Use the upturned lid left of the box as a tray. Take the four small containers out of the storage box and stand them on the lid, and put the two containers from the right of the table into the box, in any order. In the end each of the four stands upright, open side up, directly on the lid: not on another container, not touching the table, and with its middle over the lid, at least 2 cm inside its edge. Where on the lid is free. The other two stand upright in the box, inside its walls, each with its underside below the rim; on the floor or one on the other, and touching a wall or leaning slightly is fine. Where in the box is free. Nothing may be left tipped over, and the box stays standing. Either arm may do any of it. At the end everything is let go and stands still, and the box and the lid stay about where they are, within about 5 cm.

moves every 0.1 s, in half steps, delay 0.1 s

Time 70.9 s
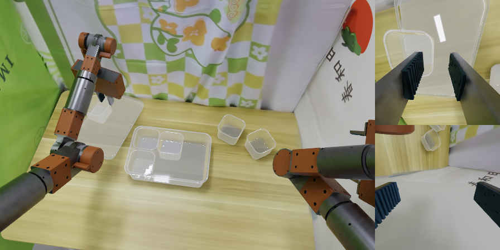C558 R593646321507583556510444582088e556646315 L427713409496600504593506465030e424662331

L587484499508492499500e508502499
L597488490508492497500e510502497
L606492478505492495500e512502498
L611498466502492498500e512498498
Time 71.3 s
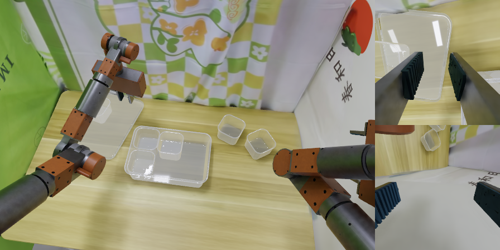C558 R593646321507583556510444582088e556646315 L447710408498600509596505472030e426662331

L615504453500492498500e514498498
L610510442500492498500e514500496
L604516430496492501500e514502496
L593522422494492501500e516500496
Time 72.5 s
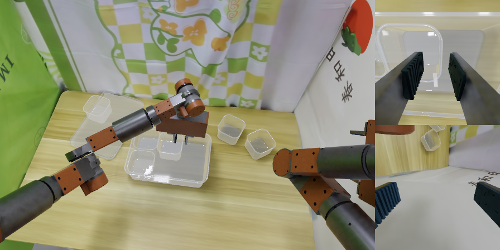C558 R593646321507583556510444582088e556646315 L494720370495600500599505486030e433662329

hold
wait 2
L500512498
L502524498
L502522498
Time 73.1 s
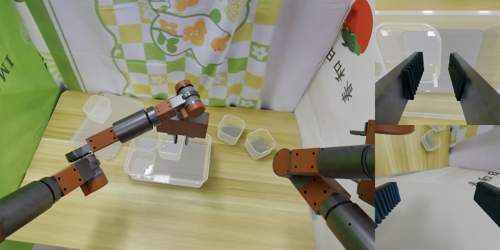C558 R593646321507583556510444582088e556646315 L494721370496600501599504486030e433663328

L501522496e510522483
L501526496e511526478
L503524494
L502522498
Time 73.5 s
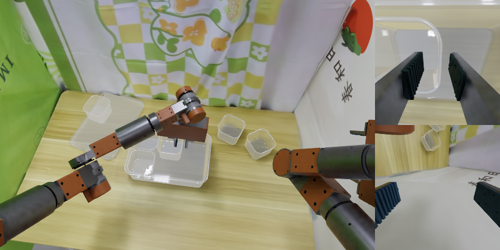C558 R593646321507583556510444582088e556646315 L494726370495600501599505486030e434667326

L500524500
L498514500500500500470
L500502500500500500470
L500500500500500500481e505506493
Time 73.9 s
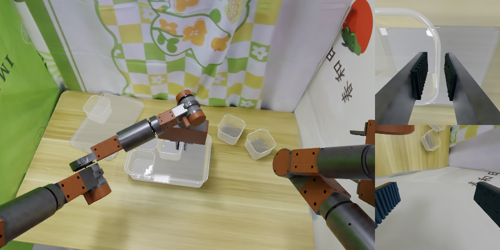C558 R593646321507583556510444582088e556646315 L494730369495600500599505486013e435668325

L500500500500500500493e505506493
hold
hold
hold
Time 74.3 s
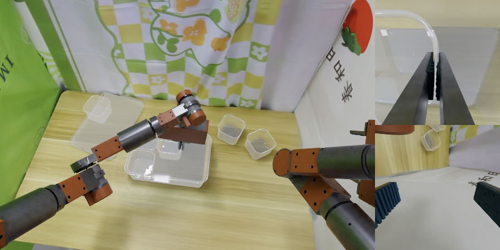C558 R593646321507583556510444582088e556646315 L494730370495600501599505486001e435669324

L500488500
L500476500
L500474500
L500474500
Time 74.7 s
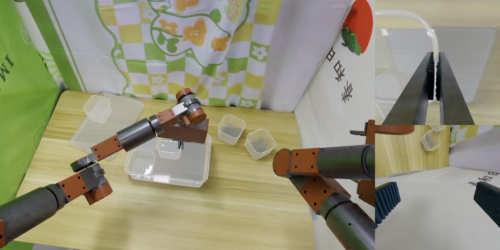C558 R593646321507583556510444582088e556646315 L494727369495600501599505486001e435668325

L500472500
L500472502
L500478502
L502478500
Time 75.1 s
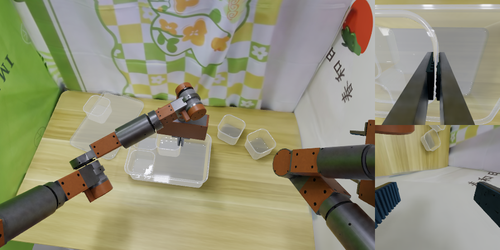C558 R593646321507583556510444582088e556646315 L494721370495600501599505486001e435666326

L502474500
L500472502
L500478502
L502478500
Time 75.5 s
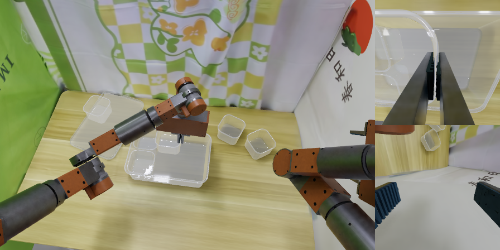C558 R593646321507583556510444582088e556646315 L494716370495600501599505486001e436664327

L502474500
L500472502
L500478502
L500490500
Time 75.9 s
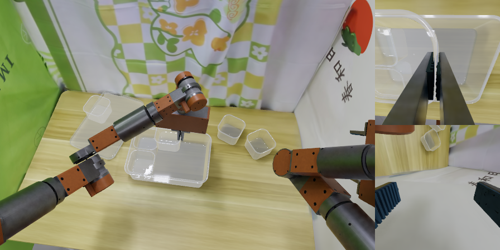C558 R593646321507583556510444582088e556646315 L494711370495600501599505486001e436662328

hold
hold
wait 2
L499498504e500500500
L489496511502504498499e496504499
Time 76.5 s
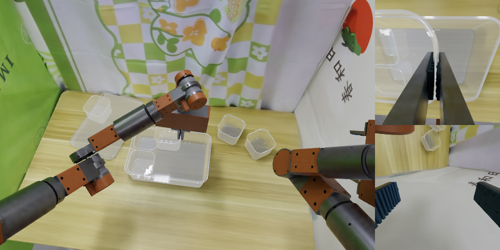C558 R593646321507583556510444582088e556646315 L494710370495600501599505486001e436662328

L478492519502508498499e490512497
L465490529501510496499e487516496
L452488536503512496499e483522494
L436490538503512496499e479524493
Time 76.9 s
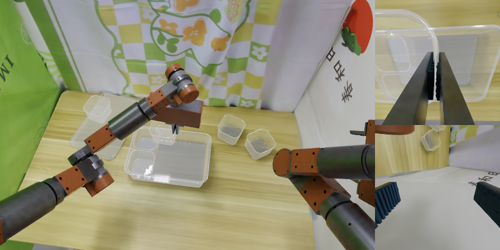C558 R593646321507583556510444582088e556646315 L488708375498600503598503479001e434664327

L420490540503512496499e475528491
L407492542504512498499e474528489
L394496538502512500499e474530487
L383502529502510500499e474530485
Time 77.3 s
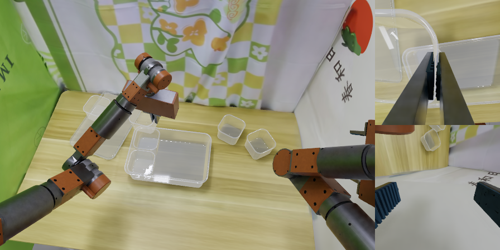C558 R593646321507583556510444582088e556646315 L470705384500600506595502469001e429670325

L374506522502508500499e472532483
L370508510498506502499e474530483
L369510501499504504499e476526485
L378512489499502504499e478526483
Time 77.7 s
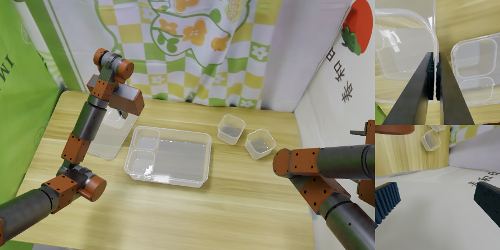C558 R593646321507583556510444582088e556646315 L442706388499600507593504463001e424676322

L389514480496500502499e480522484
L400514478494500503499e482518486
L421512478e487514490
L443508481496500502499e491512491
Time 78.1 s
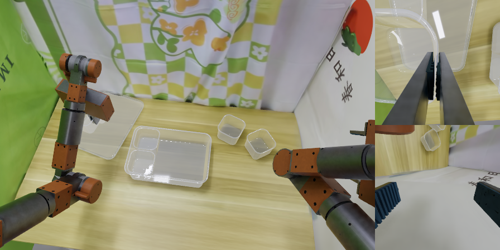C558 R593646321507583556510444582088e556646315 L418709384496600504592505462001e419681319

L468506488e496506497
L489502495e498502498
hold
hold
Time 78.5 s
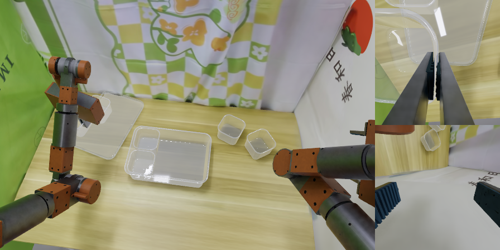C558 R593646321507583556510444582088e556646315 L412710382495600502592505462001e418683318

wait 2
L500512500
L500524500
L500528500
L500520498
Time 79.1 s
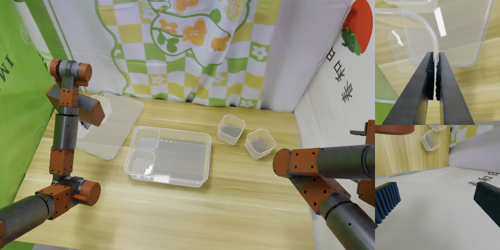C558 R593646321507583556510444582088e556646315 L412713382495600503592505462001e418684317

L500520498
L500526500
L500528500
L500518500
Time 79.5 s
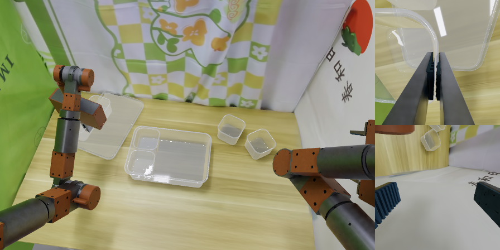C558 R593646321507583556510444582088e556646315 L412718382495600503592506462001e418686315

L498520498
L498526498
L500528498
L500520500
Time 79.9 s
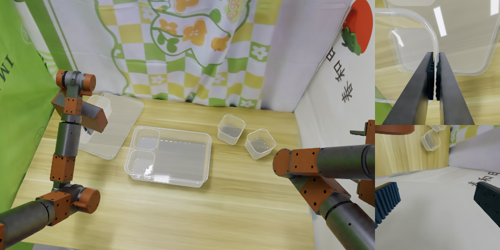C558 R593646321507583556510444582088e556646315 L412723382495600502592506462001e417688313

L500518498
L500522500
L500520500
L500512498
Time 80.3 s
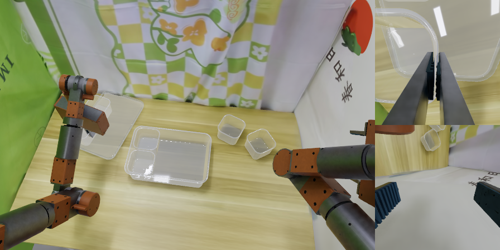C558 R593646321507583556510444582088e556646315 L412728382495600502592505462001e417689311

L500504498500500500529
L500502500500500500529
L500500500500500500521
L500500500500500500508
